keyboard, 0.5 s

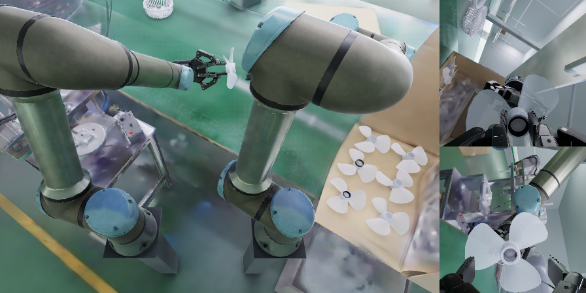R 89 597 681, -98 19 6, -18 -98 11, 87. L 22 614 689, 98 -18 -7, -12 -86 49, 28. Camera 864, 1 85 53, 100 -1 0

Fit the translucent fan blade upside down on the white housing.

R> a11 f3 s1 i1 j1 x43 L> x28
